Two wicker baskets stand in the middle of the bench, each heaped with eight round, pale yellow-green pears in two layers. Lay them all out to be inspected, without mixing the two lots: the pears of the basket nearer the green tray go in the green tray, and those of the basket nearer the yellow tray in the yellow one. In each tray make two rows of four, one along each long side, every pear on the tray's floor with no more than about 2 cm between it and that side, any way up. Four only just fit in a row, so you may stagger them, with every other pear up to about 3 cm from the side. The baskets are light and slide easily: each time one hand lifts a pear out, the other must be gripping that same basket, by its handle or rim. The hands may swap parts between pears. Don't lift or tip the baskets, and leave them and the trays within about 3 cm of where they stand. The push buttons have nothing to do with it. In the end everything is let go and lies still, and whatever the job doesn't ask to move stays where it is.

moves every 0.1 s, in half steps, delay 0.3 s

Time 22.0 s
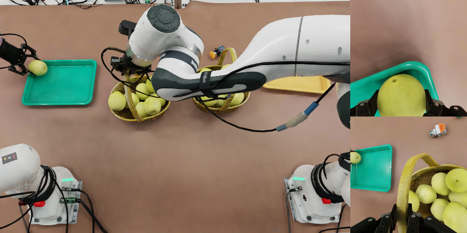C570 R450667356456588518590544505020e588589301 L325726400541591499533486593070e343592318

R506514496 L506500502502498498519
R506514496 L504502500500500498515
R506514496 L502502498
R506514496 L502502496
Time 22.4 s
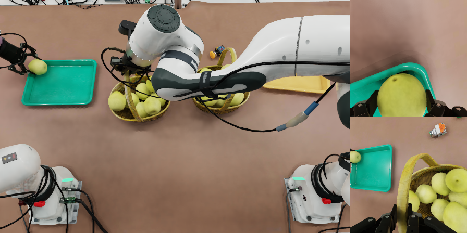C570 R450667356456588518590544505020e588589301 L325726401540591501532485593080e343592318

R506514496 L502502496
R506514496
R506514496
R506514496
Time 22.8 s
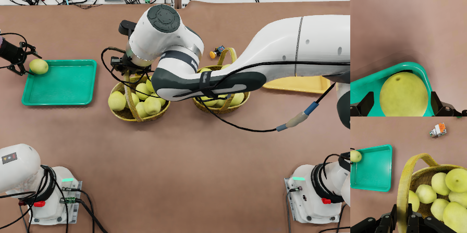C570 R450667356456588518590544505020e588589301 L326726401541591501532485593088e343591318

R506514496
R506514496
R506514496 L492478498
R506514496 L482458498
R506514496 L486446494500502502500
R506514496 L490434490502506504500
R506514496 L518440478502512508500
R506514496 L542450466502520512500
R506514496 L568460450502524518500
R506514496 L584466442502528520500
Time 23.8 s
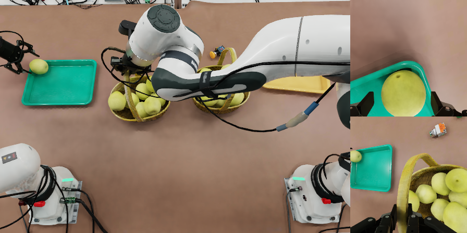C570 R450667356456588518590544505020e588589301 L324722402541591502533483593088e343590316

R506514496 L588468440504528522500
R506514496 L586466438504528522500
R506514496 L582464438504528522500
R506514496 L580464438506526522500
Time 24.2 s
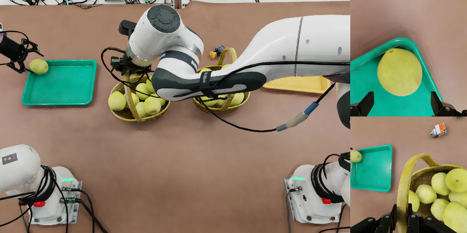C570 R450667356456588518590544505020e588589301 L334718398538593499543483589088e348585312

R506514496 L556468450504520518500
R506514496 L556468450504518518500
R506514496 L558468448504518518500
R506514496 L570468448504520520500
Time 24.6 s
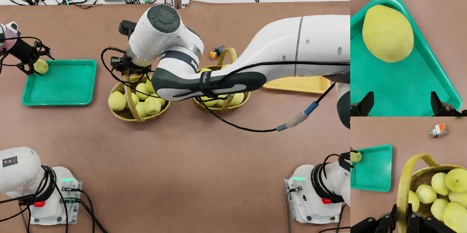C570 R450667356456588518590544505020e588589301 L346716393532595497554485582088e355579307

R506514496 L558470456502514518500
R506514496 L562468456502514518500
R506514496 L562466456502512516500
R506514496 L570466452504514518500
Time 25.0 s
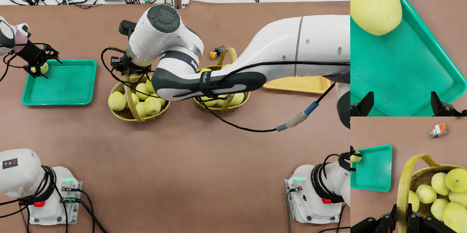C570 R450667356456588518590544505020e588589301 L357713387526596495565486575088e360575300

R506514496 L554470460504510516500
R506514496 L558468458504510516500
R506514496 L560466458504510514500
R506514496 L570466454504510514500
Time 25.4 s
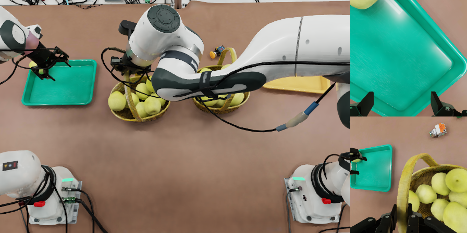C570 R450667356456588518590544504020e588589301 L368711382521597493572489569088e365572295

R506514496 L554468464504508514500
R506514496 L558468462504506514500
R506514496 L560466460504506514500
R506514496 L568466456504506514500
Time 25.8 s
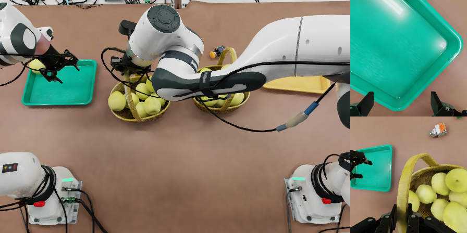C570 R450667356456588518590544504020e588589301 L379709377518598492577492564088e368570290

R506514496 L554468464504504512500
R506514496 L556468462504504512500
R506514496 L558466460504504510500
R506514496 L566466454504504510500
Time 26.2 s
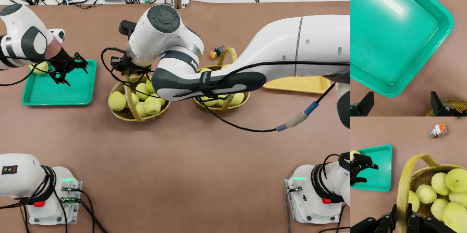C570 R450667356456588518590544504020e588589301 L388707373515598491579494561088e371569286

R506514496 L552468460504502510500
R506514496 L556466458504502510500
R506514496 L560464458504500510500
R506514496 L570462454502500508500
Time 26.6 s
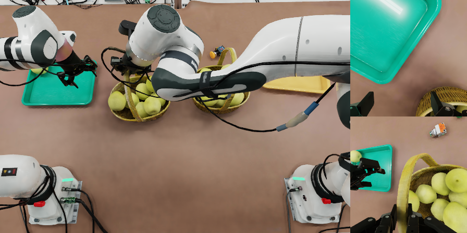C570 R450667356456588518590544504020e588589301 L400705368512599491582495557088e374568281

R506514496 L554466462502500508500
R506514496 L552466462504498506500
R506514496 L546468466504498506500
R506514496 L544470466504496506500
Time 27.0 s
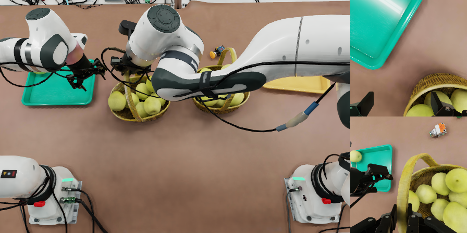C570 R450667356456588518590544504020e588589301 L411703363510599490584497555088e376567277

R506514496 L542470468502496504500
R506514496 L534472472502496504500
R506514496 L526472476502496504500
R506514496 L522474480504494504500
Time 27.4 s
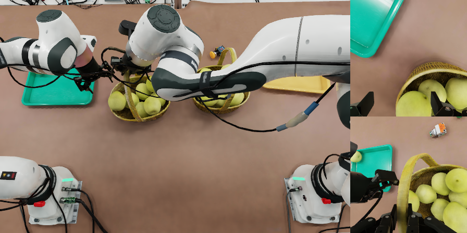C570 R450667356456588518590544504020e588589301 L418701359509599490584498553088e377567275

R506514496 L520474482504494502500
R506514496 L520474484504494502500
R506514496 L520474484504494502500
R506514496 L520474484504494502500
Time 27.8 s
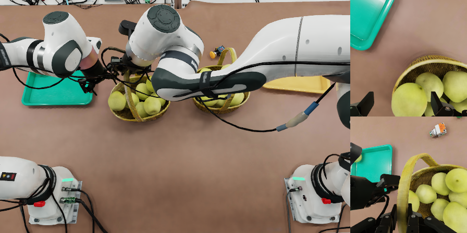C570 R450667356456588518590544504020e588589301 L423700357508599490585498553088e378567274

R506514496 L516476484504494502500
R506514496 L510476488504494502500
R506514496 L506476490502494502500
R506514496 L502478492502494502500
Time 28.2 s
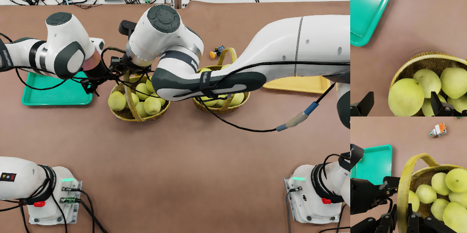C570 R450667356456588518590544504020e588589301 L425700355508599490585498553088e378567273

R506514496 L502478492502494502500
R506514496 L502478492504494502500
R506514496 L502478494504496502500
R506514496 L500484494
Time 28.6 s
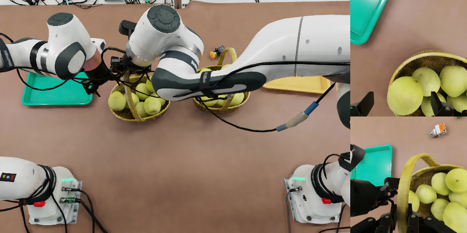C570 R450667356456588518590544504020e588589301 L426699355508599490585498553088e378567273

R506514496 L496492496
R506514496 L494500498
R506514496 L494506500
R506514496 L498506500
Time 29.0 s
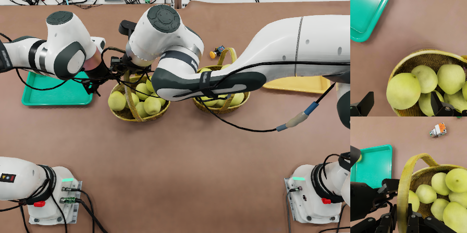C570 R450667356456588518590544504020e588589301 L427696354507599492584498555088e378566270

R506514496 L500506502
R506514496 L504504504
R506514496 L504502504
R506514496 L504502504
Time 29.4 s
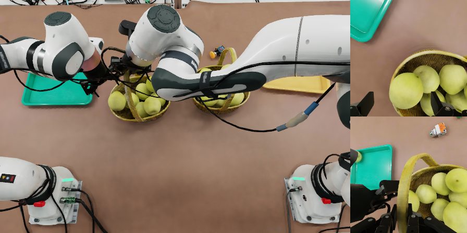C570 R450667356456588518590544504020e588589301 L426696353507599492583498555088e378566268

R506514496 L504502504
R506514496 L502502506
R506514496 L502502506
R506514496 L502502506
R506514496 L502502504
R506514496 L502502504
R506514496 L502504504
R506514496 L502504504
R506514496 L502504502
R506514496 L502504502
R506514496 L506522498500506500500
R506514496 L512538494500512498500
R506514496 L516558488500514498500
R506514496 L518572480500512498500
R506514496 L516576474500508500500
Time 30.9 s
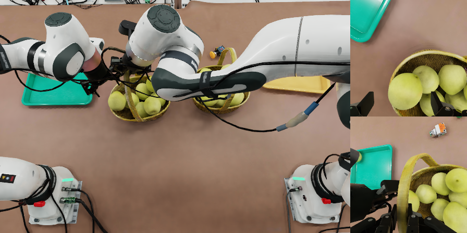C570 R450667356456588518589544504020e588589301 L427697354508599493584498554088e378566270

R506514496 L514574472500506502500
R506514496 L508560474
R506514496 L506548478
R506514496 L502530484
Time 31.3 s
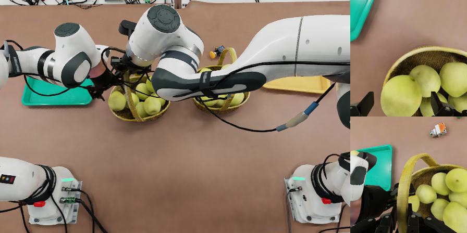C570 R450667356456588518589544504020e588589301 L430707352509599492586496551088e379567277

R506514496 L500514488
R506514496 L498504490
R506514496 L496498492
R506514496 L496498492
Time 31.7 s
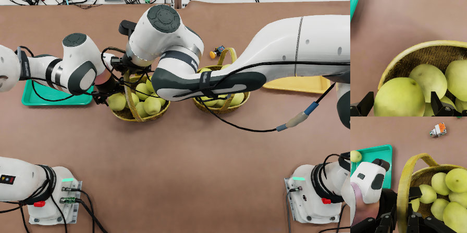C570 R450667356456588518589544504020e588589301 L431714350509599491587497548088e380568283

R506514496 L496498492
R506514496 L496498492502498502460
R506514496 L494498494502498502460
R506514496 L494496496502500502460
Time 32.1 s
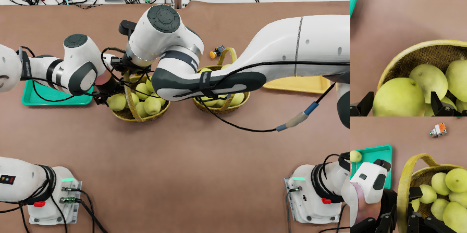C570 R450667356456588518589544504020e588589301 L431714350509599491587497548088e380569283

R506514496 L494494500502500500460
R506514496 L496492500502500500460
R506514496 L494492500502500500460
R506514496 L496492500502500500460
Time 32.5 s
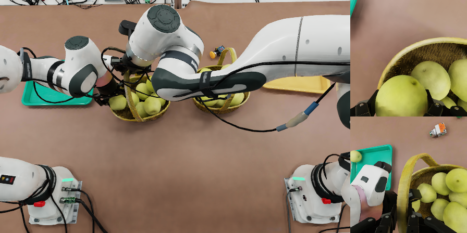C570 R450667356456588518589544504020e588589301 L431715349508599491587497549071e380569283

R506514496 L496494500
R506514496 L498496500
R506514496
R506514496
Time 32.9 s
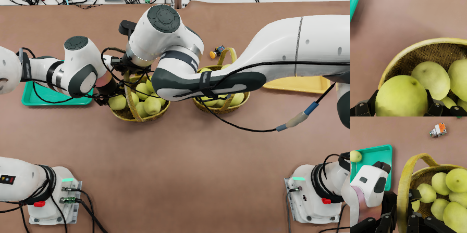C570 R450667356456588518589544504020e588589301 L431715349508599492587497549071e380568282

R506514496 L490480506
R506514496 L480460512
R506514496 L462448516
R506514496 L448442516
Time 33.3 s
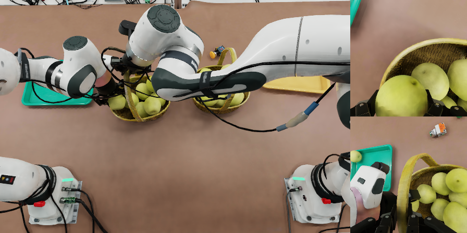C570 R450667356456588518589544504020e588589301 L431714349507599493587497549071e380568281

R506514496 L428458516496504498490
R506514496 L414478512494506498490
R506514496 L432494504492506498490
R506514496 L430504502492506498490
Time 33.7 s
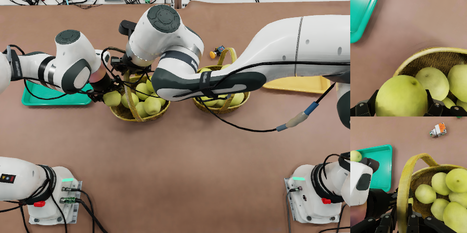C570 R450667356456588518589544504020e588589301 L427709351507600494587497550071e379567277

R506514496 L426506502492506498490
R506514496 L414508504492506498490
R506514496 L428504504492506498490
R506514496 L424504506492508498490
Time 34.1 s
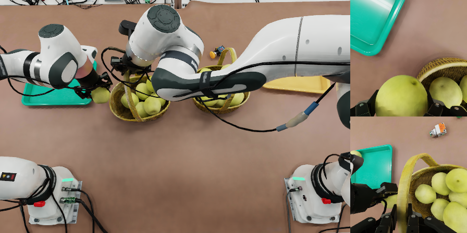C570 R450667356456588518589544504020e588589301 L414707353506600492587499549071e377566273

R506514496 L420502506494508498490
R506514496 L408504508494510500490
R506514496 L420504506494508500490
R506514496 L416506506492508500490
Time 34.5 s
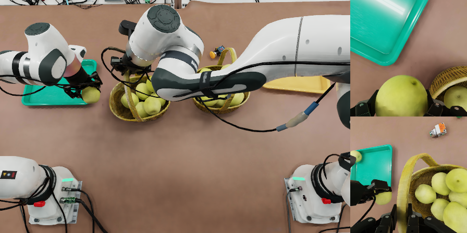C570 R450667356456588518589544504020e588589301 L403708354507599490587499548071e375566273

R506514496 L414508508492510500490
R506514496 L406510510492510502490
R506514496 L422510510492510500490
R506514496 L420512514490510500490
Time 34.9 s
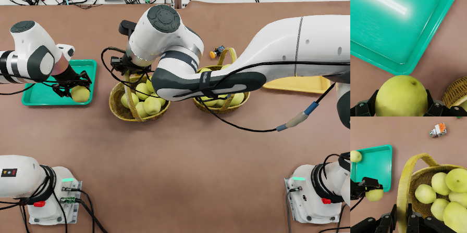C570 R450667356456588518589544504020e588589301 L391709355507599488588500547071e373566274

R506514496 L418516518490510500490
R506514496 L408520522488510500490
R506514496 L424520524488510498490
R506514496 L420526526488510498490
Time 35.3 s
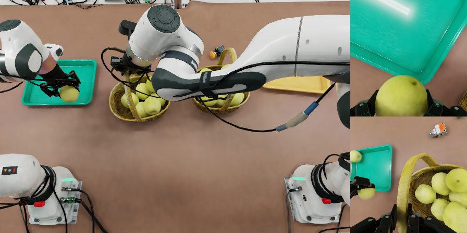C570 R450667356456588518589544504020e588589301 L380709356506599487589501546071e372566274

R506514496 L416530528486510498490
R506514496 L404532530486510498490
R506514496 L418530528486510498490
R506514496 L414530528486510498490
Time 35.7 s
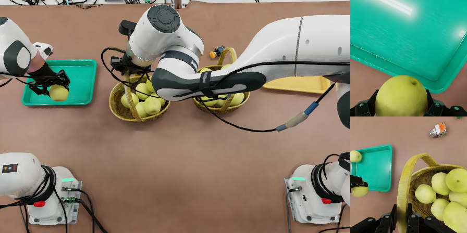C570 R450667356456588518589544504020e588589301 L368709357504599485590503543071e369567277

R506514496 L412530528486510498490
R506514496 L402532528486510498490
R506514496 L416530524488508498490
R506514496 L410532524486510500490
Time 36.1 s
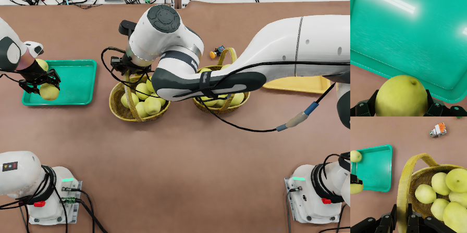C570 R450667356456588518589544504020e588589301 L356711359504598482591504541071e366568282

R506514496 L408532522486510500490
R506514496 L406532524486510500490
R506514496 L416530522488510498490
R506514496 L422532518488508498490
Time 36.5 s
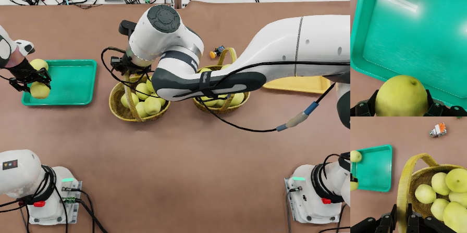C570 R450667356456588518589544504020e588589301 L346712361504598480592505540071e364569286

R506514496 L432530516488508498490
R506514496 L438528514488508498490
R506514496 L446528512488508500490
R506514496 L450526512490508500490
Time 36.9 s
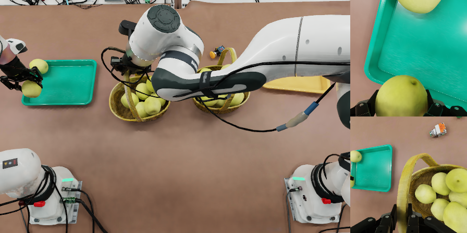C570 R450667356456588518589544504020e588589301 L335713363503597477592506538071e360571292

R506514496 L460526508490508500490
R506514496 L466530506490508498490
R506514496 L468534506490506498490
R506514496 L468538506492506498490
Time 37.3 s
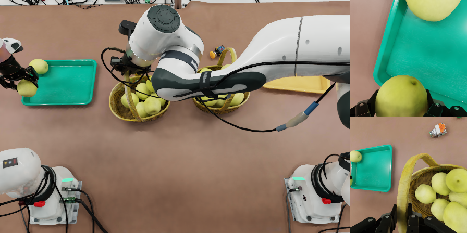C570 R450667356456588518589544504020e588589301 L330714364503597476593507537071e358572294

R506514496 L466540506492506498490
R506514496 L468538506492506500490
R506514496 L472534508492506500490
R506514496 L474532508494506500490
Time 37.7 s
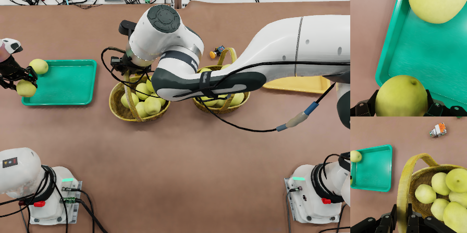C570 R450667356456588518589544504020e588589301 L328715364503597475593507537071e358573296

R506514496 L476528508494506500490
R506514496 L476526508494506500490
R506514496 L476526508494506500490
R506514496 L480526506494506500490
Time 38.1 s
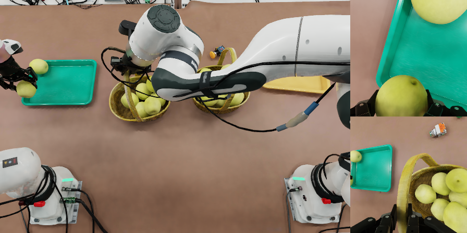C570 R450667356456588518589544504020e588589301 L328716364503596474593507536071e357574297

R506514496 L488524502494504498490
R506514496 L496516498
R506514496 L500506498
R506514496 L504496496
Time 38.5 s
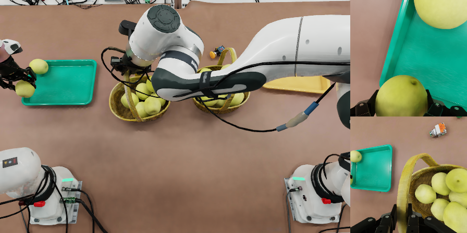C570 R450667356456588518589544504020e588589301 L325718365502596473594507534071e356575300

R506514496 L504490496
R506514496 L504490496
R506514496 L506490496
R506514496 L506492496
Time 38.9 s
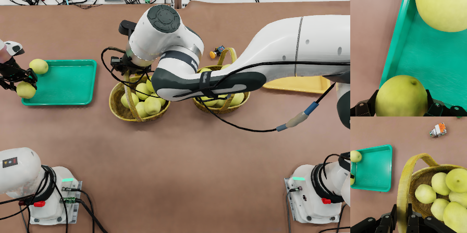C570 R450667356456588518589544504020e588589301 L324721366503596471594507533071e355577303

R506514496 L506492496
R506514496 L504492496
R506514496 L504492496
R506514496 L504494496
R506514496 L504498494
R506514496 L504500494
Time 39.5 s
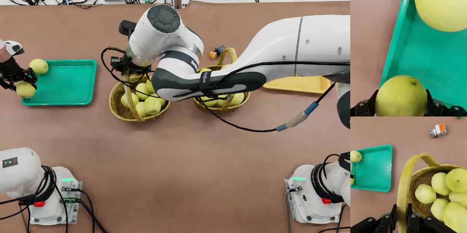C570 R450667356456588518589544504020e588589301 L324720366503596471594508533071e355577302

R506514496 L504502494
R506514496 L502502498
R506514496
R506514496
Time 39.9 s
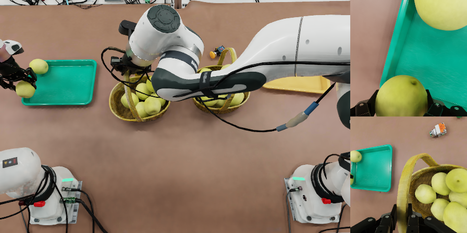C570 R450667356456588518589544504020e588589301 L324719365503596471594507533071e355576302

R506514496
R506514496
R506514496 L502514500496500502490
R506514496 L502526498492500504490
R506514496 L502538496488500506490
R506514496 L498552494486500506490
R506514496 L494556496488500506490
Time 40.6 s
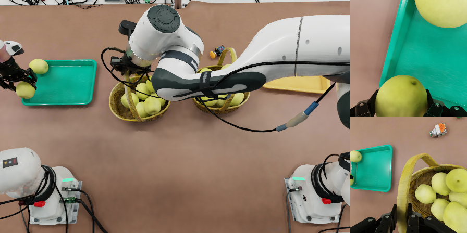C570 R450667356456588518589544504020e588589301 L325719365503595470594508533071e355576302

R506514496 L490556500490500506490
R506514496 L486544508494500506490
R506514496 L484532512496498506490
R506514496 L484524514496498506490
